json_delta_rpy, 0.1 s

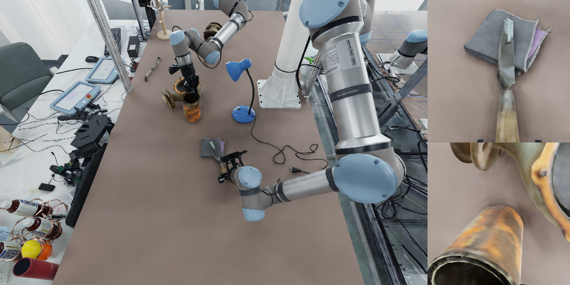R 516 180 159, -25 31 -92, -42 -89 -18, 17. L 332 619 40, 24 -47 -85, -90 -44 -1, 56. Camera 374 1119 1007, 3 -58 -81, -100 -3 -1

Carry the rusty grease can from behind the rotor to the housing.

{"right": {"position": {"x": -0.2, "y": -0.1, "z": -1.2}, "grip": 0.00}, "left": {"position": {"x": 5.9, "y": -13.2, "z": 14.0}, "rotation": {"roll": 3.2, "pitch": -0.3, "yaw": -5.3}}}
